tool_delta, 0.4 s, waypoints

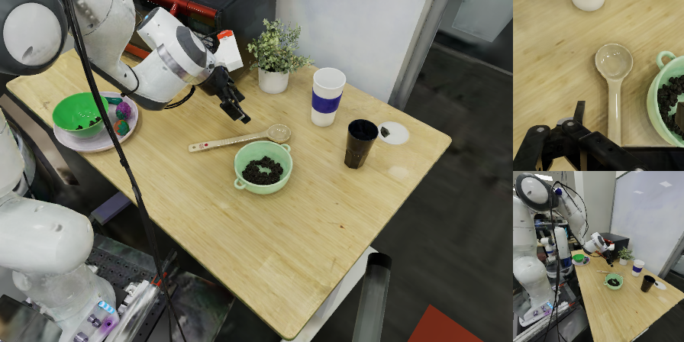R -32 751 781, 59 81 4, 19 -8 -98, 88. Camera 873, 0 79 61, 100 0 0

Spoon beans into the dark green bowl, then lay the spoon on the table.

R501501498499500500500
